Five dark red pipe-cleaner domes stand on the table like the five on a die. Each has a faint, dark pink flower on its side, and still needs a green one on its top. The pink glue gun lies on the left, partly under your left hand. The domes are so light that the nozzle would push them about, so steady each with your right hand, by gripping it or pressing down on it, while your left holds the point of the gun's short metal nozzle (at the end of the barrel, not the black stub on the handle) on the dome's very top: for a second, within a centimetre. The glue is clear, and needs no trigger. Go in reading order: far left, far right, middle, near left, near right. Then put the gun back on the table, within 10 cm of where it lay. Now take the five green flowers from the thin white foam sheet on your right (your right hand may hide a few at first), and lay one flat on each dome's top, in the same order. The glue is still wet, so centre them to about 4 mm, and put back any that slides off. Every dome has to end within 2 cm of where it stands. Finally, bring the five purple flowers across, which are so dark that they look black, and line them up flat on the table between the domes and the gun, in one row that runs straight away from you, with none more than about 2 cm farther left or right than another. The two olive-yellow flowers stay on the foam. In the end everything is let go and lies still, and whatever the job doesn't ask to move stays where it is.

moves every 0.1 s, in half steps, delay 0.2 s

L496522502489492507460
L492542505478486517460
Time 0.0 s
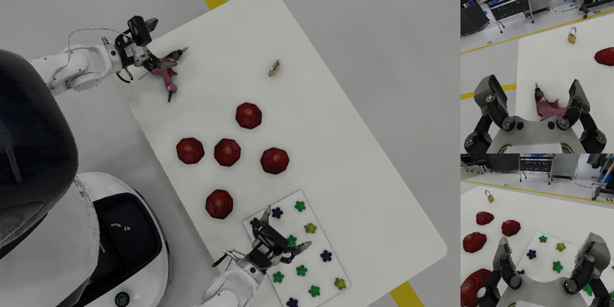C578 R537740260565519573575495435122e437708166 L458743380585529545539522411116e339699315

L497546505474482519460
L500542504475482518470
L504522500484490507482
L504518500487492506493
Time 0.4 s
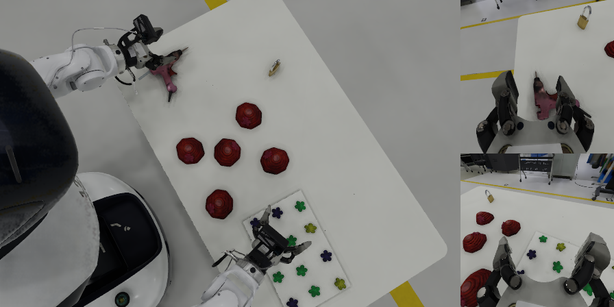C578 R537740260565519573575495435122e437708166 L457752381574547547548513413064e342701314

L496528502484490511500
L499526502485490510500
L501518503490494505500
L502516501493496503500
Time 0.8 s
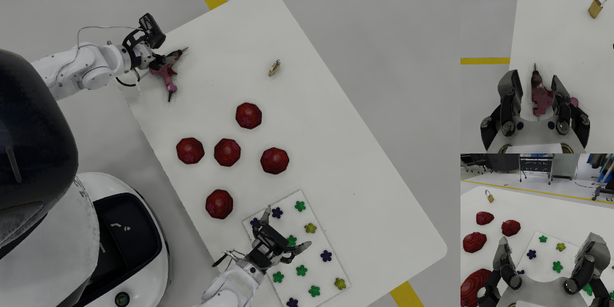C578 R537740260565519573575495435122e437708166 L456757382568556547552508415061e345702314

L502516501
L500516500496498502500
L500516500495498504500
L500516500
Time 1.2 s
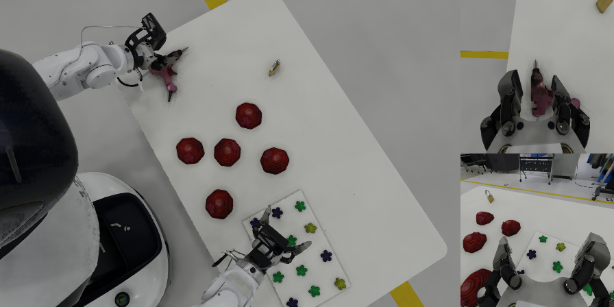C578 R537740260565519573575495435122e437708166 L456760382566559547554506416061e346703314

L500512500497498501500
L501508498
hold
hold
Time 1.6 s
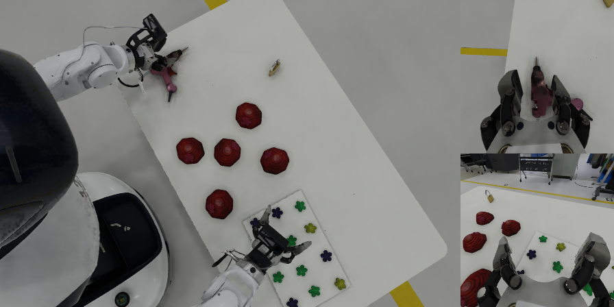C578 R537740260565519573575495435122e437708166 L456762383565560546555505416061e348704314

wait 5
L503512502
L507522504
L508522502500502500500
L508516502
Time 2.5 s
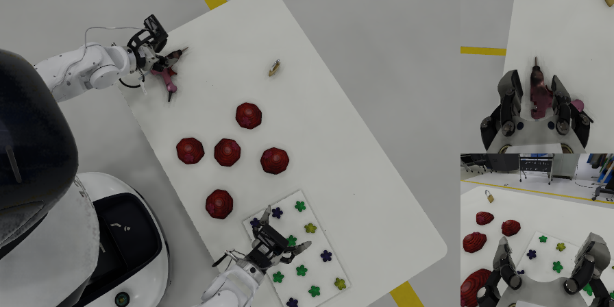C578 R537740260565519573575495435122e437708166 L456765383565561546555505417061e349704315

L503514502
L504514500
L503512499
L503512499
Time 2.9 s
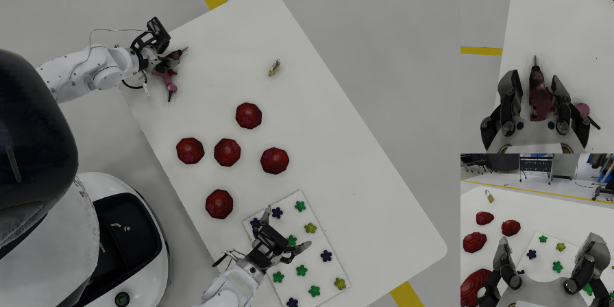C578 R537740260565519573575495435122e437708166 L457768383565561546554505416061e350705315

L502514501
L500510500
L500502500500502500460
L503500499500502500460
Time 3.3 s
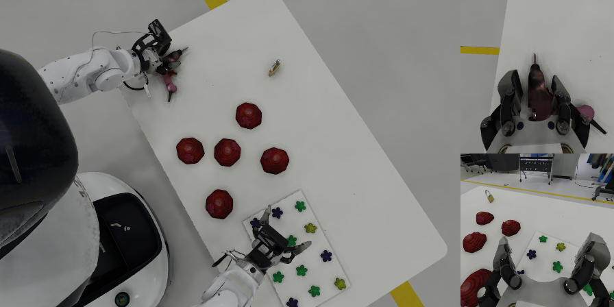C578 R537740260565519573575495435122e437708166 L457771383565561546554505416054e351705315

L500500500500500500467
L499500502500500500477
L499500502500500500477
L500500500500500500477
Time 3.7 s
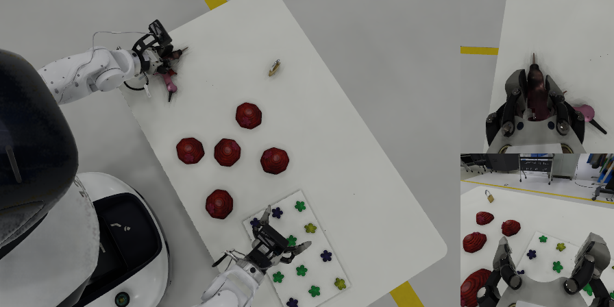C578 R537740260565519573575495435122e437708166 L458770383565561545554505416038e351705315

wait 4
R493504524500500500474 L500476500
R485508547500500500474 L501454498
R479512562499494502483 L505430499500504500490
R479512562496488502500 L507424497497508501490
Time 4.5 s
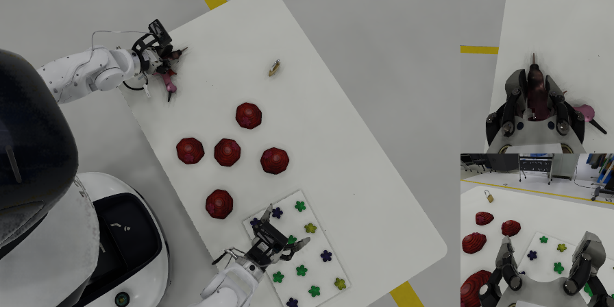C578 R536741266565520574576494435098e438709168 L458765382565562544553504416038e350704316

R488506539496492502500 L506446501500506500490
R486506543496490502500 L508454498495514504490
R482510557495484504500 L511450490489524507490
R478510566495482504500 L526434492491526504490
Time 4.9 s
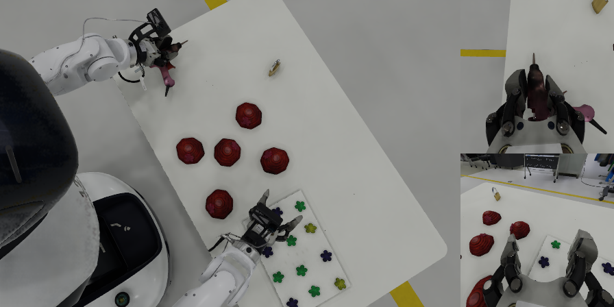C578 R532743275558524578581494441097e441711173 L459756380567566534545501411038e348702320

R481510566493484503500 L533440485490526505490
R478512566493482503500 L541456476490526505490
R478510566495482504500 L545466476491524504490
R479512565493482503500 L548482468488524504490
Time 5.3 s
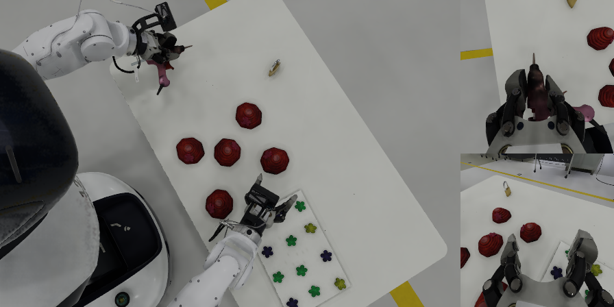C578 R528745288547529583588494452097e447713178 L465747374568572515528493404038e351701329

R478510566493482503500 L549488469490524505490
R479510565492484505500 L550490467490524505490
R478510566493484503500 L550492467487526506490
R480510567493482503500 L550492467487526506490
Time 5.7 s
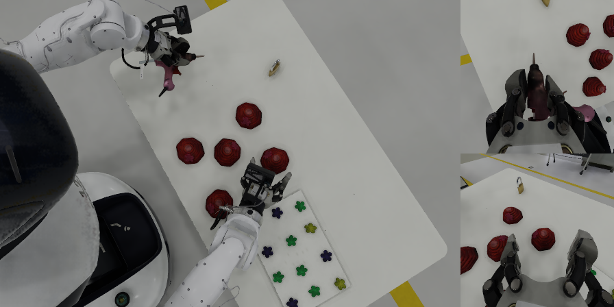C578 R524748299537534586592494462097e452714185 L472746367566575498513486402038e359700335

R478512566492482505500 L551492470488524504490
R481510566495482504500 L551490466488524504490
R479510565495482504500 L551492463488524504490
R480512563493484503500 L552492464488524504490
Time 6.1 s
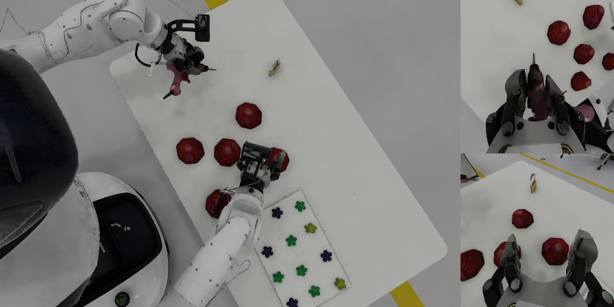C578 R520750314524539589597495476097e459714196 L481746358558578476494475403038e373699341

R478510566493482503500 L552492464487524506490
R477512565492482505500 L553492462485524505490e576472530
R482512560493484503500 L551492466486522503490e570466531
R489508538496490502500 L532494486495514504490
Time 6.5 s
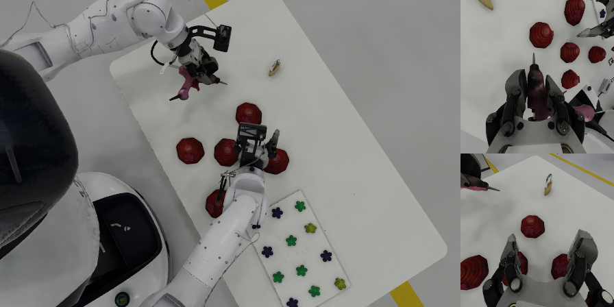C578 R516752326513543589599497487097e464712205 L489746350550577460480465408038e384697344

R491508530495492501500 L525494490496512502490
R488512530495492501500 L526498481495514501490
R487508532497492501500 L526498481493512503490e538474514
R492508525497492501500 L524496484495508501490e531472519
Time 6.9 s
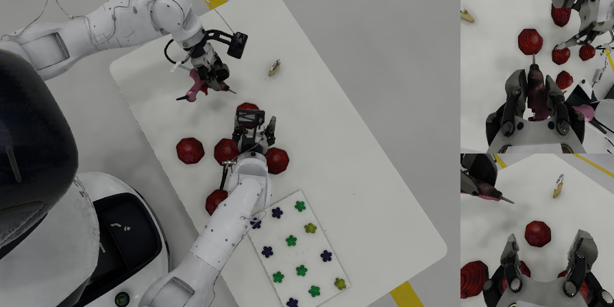C578 R514754333506547588600498494097e468710212 L494746347543576452472461413038e394693348

R494504517499494502500 L513498498499506502490
R496504514 L509498496
R495508511499496502500 L511500493497504501490
R494508513 L513502489497506501490e522480511
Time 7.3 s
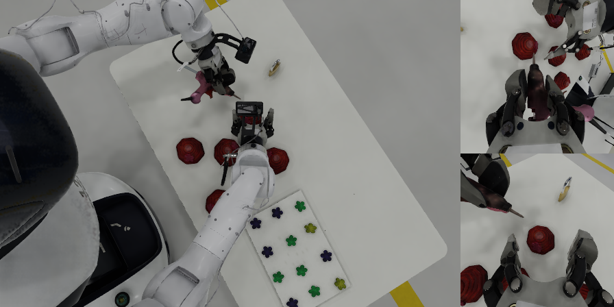C578 R512756337502547588600499498097e470708218 L497746344540575447468457415038e400688350

R496506514497496501500 L512502491497506501490e520476512
R492508514 L508500498499506502490
R495504511498496499500 L507500500
R497504505 L508498495
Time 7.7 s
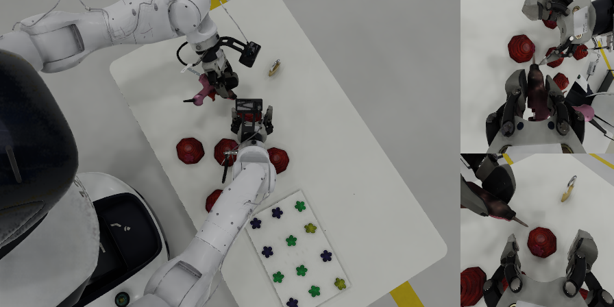C578 R512757339500548587600500500097e471707220 L498747343537574444466455417038e403687350

L505498496
L504496498
L503498499
hold
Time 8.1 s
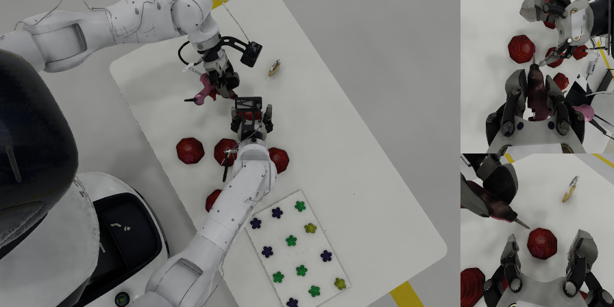C578 R511758340499549587600499502097e472705222 L499747342537574444465455418038e405686350

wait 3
R500518504 L505510496
R500536512 L510522495
R500546507 L512530491
R502542501 L512530491
R501528498 L507520493
R501520498 L505518496e513490501
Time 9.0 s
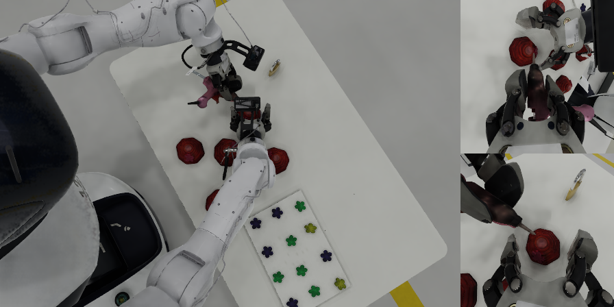C578 R511765342499548588600499502097e473703226 L501752341537574444465455418038e407686349

R502518501 L504518498e515488502
R503514499 L500514504
R501506498499500502460 L501512503
R503502499500500500460 L503514499
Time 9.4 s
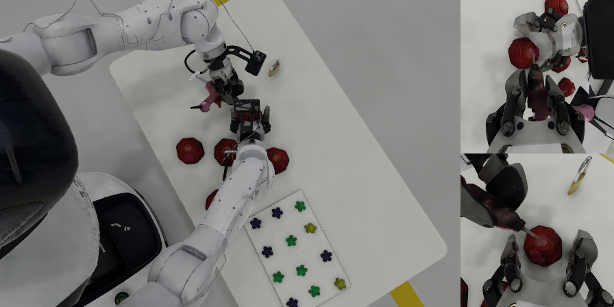C578 R511768342499549587600499502097e474702228 L502756341537574444465455418038e410685348

R502500501500502500470 L501512498
R500500500500502500488 L501510498
R500500500502500501491 L500510500
R503500499500500500491 L498512499
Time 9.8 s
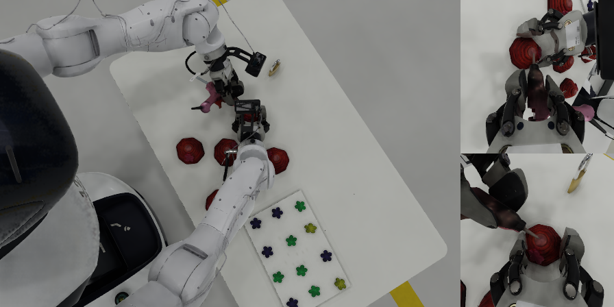C578 R511768342499549587600499502064e474701229 L502758340537574444465455418038e411685347

R503500499500500500491 L500510500
L497508501
L497506501
L496504500
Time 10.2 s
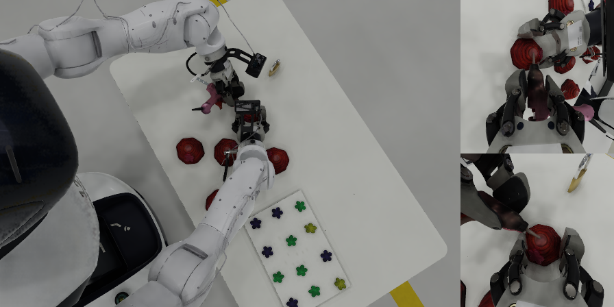C578 R511768341499549587600500502064e474701229 L503759340537574444465455418038e412685346

L496504500
L496504500
L495506501
L495506501
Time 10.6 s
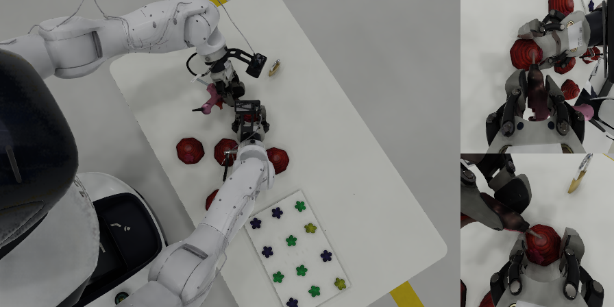C578 R511768342498549587600500502064e474701229 L503759340537574444465455418038e413685346

L496504502
L497504501
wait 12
R500500500500500500514 L500496500
L500494500
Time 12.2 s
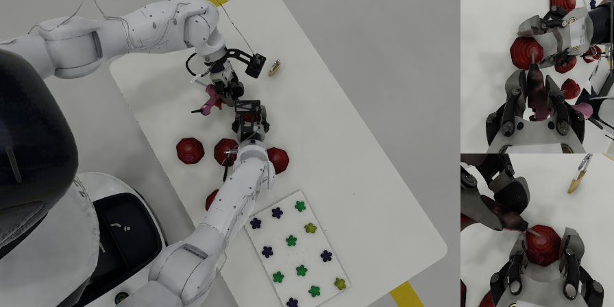C578 R511768342498548587600500502064e474701229 L502760340537574444465455418038e412685346

R500500500498500499529 L502486501
R498502499498500499522 L503478502
R501474491500500500513 L508456495
R505448484 L511440490
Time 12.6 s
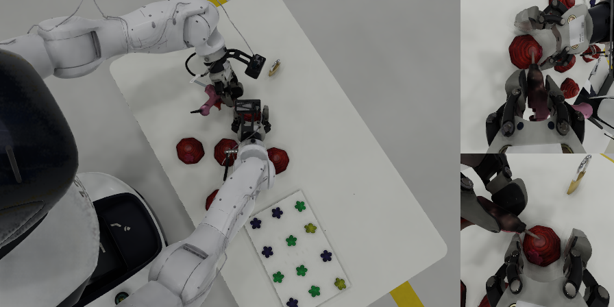C578 R511767342499549587600499502094e474703226 L502757340536575444466455418038e411685347

R520432468 L521438473
R527436451503498499500 L526442457
R535462439 L531458446500504496490
R532480440500498500500 L531474446
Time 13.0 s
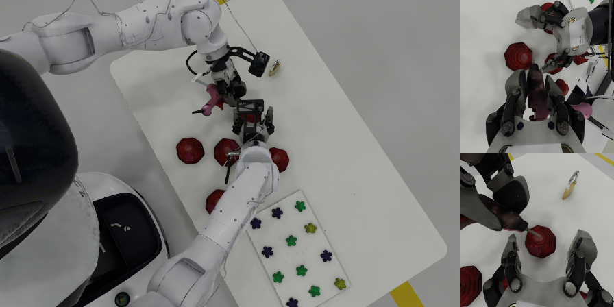C578 R515756334498548588600500503095e473706217 L505747333536575444466455418038e409685348

R531496437 L531486442
R534500436498498499500 L533488438e518498490
R534504436 L532492440e520498486
R531502442498498499500 L532492447
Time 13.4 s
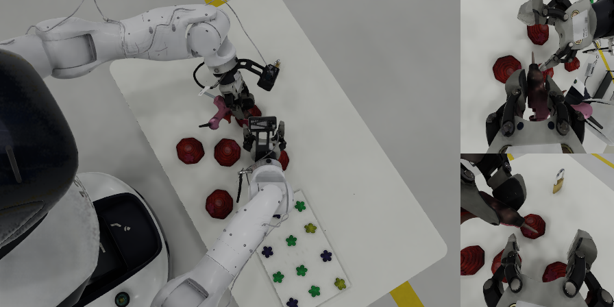C578 R522754321496548587600500504095e476707208 L511746322536575444465455418038e412686346

R520502463e521492466 L525490463
R516504470e523490470 L519492469
R513508468499496497500 L518496474
R514508469 L519494472502500497490
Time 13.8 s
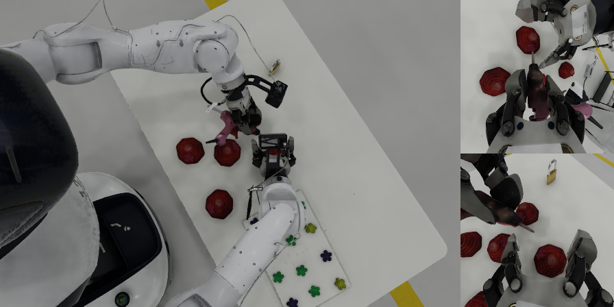C578 R526754313496548588600500505095e478706202 L514746315536575444465455418038e414686343

R511508474 L516494477
R508506484 L512492484
R507506485e517488484 L510494487
R507508485e519486484 L511496490
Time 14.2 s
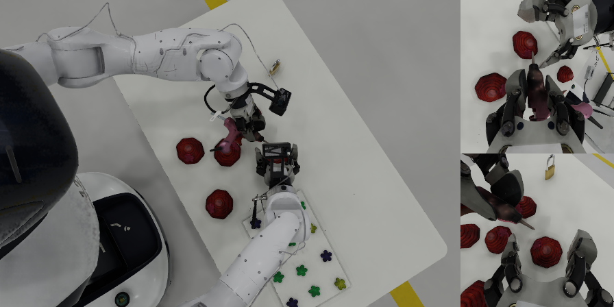C578 R529755309495548588600500506095e481705198 L516746311536575445464457417038e416687341

R506514483 L511498490
R503512488 L511498490
R507510485497498501500 L512498488
R506510487 L511496490
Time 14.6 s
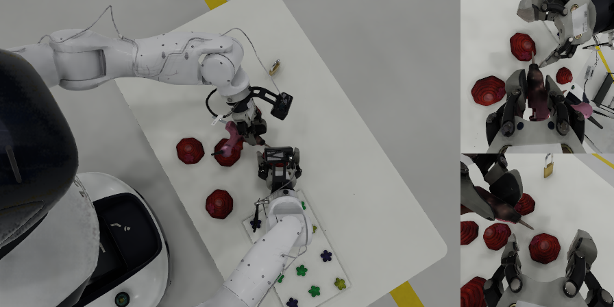C578 R530756307495548588600500506095e483704196 L517747309536575445464457417037e417687340

R505506491 L508494495
R500504496e510492492 L506492501
R499504497e510492492 L506492501
R499504497 L506492501
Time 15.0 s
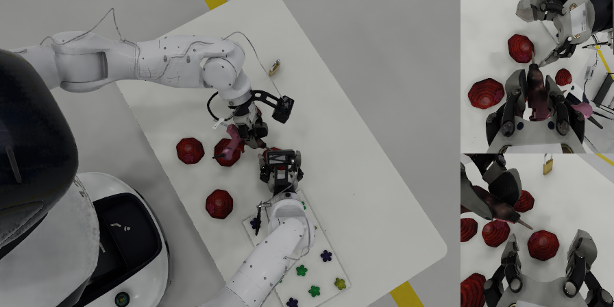C578 R530757306494548588600500506095e483703196 L518748307536575445464456417037e417687339

R499504497 L504494500
R499502497
R499502497
hold
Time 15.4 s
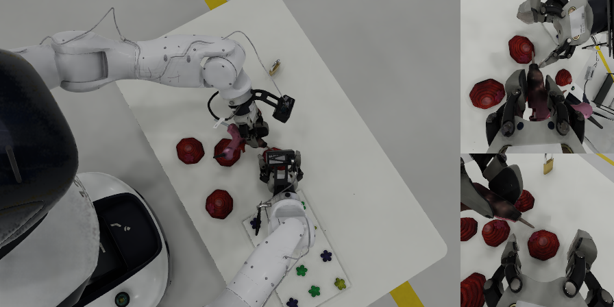C578 R530757306494549587600500507095e484703196 L518747308537575445464457417037e418687339

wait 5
R500520504 L504512498
R500538507 L509524494
R499546506 L508534491
R500540504 L506534490
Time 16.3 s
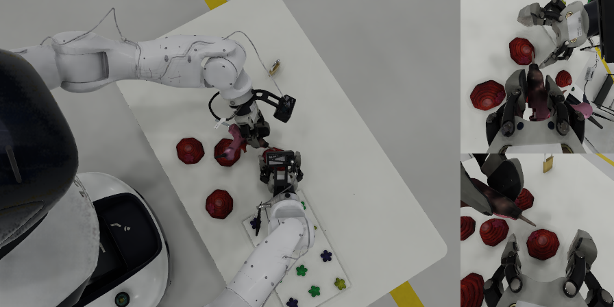C578 R530761306494548587600500507095e484703197 L520748307538574445464457417037e419687338

R501526503 L502522492
R501518503 L500520496
R501516503e512490512 L502522497
R498514503e512490507 L499520497
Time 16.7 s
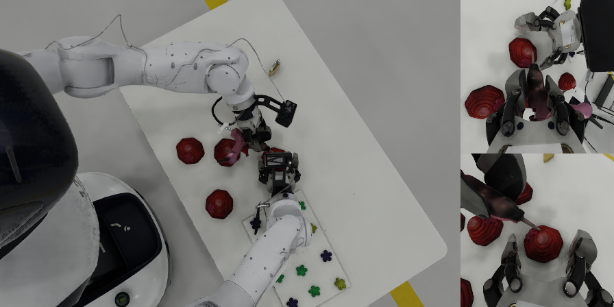C578 R531767306494549587600500507095e485702201 L521753306538574445464457417037e421686336

R500508500497498498460 L499516497
R503502499498500499460 L500516500
R503498499500500500471 L498514499
R503500499500500500488 L498514499
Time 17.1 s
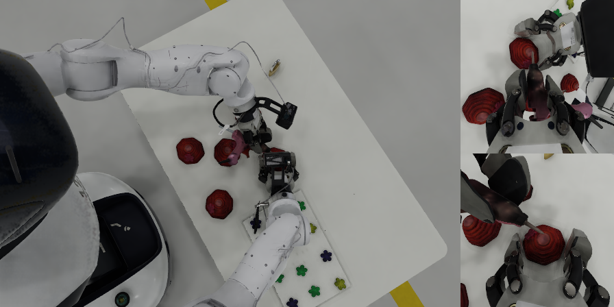C578 R530769307494549587600500507067e486701202 L521756306537574445464457417037e423686334

R503500499500500500487 L498516499
R500500500500500500487 L496516500
L497512498
L497508498
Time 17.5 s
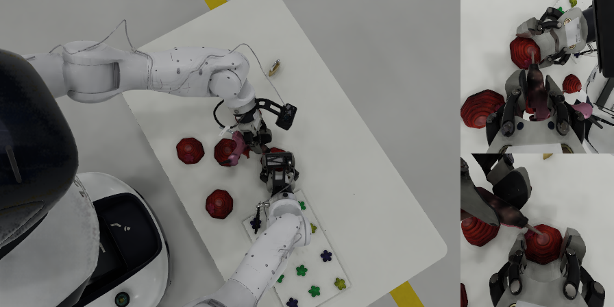C578 R531769307494549587600500507067e487701202 L522758306537574445464457417037e424686333

L497506501
L497504501
L497504501
L498504499
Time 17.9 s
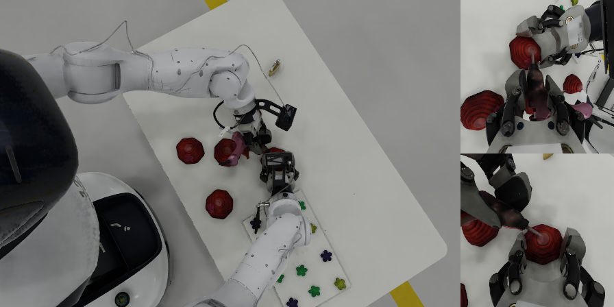C578 R530768307494549587600500507067e486701202 L521759306537574445464457417037e424686333

L498504499
hold
hold
hold
R500500500500500500489
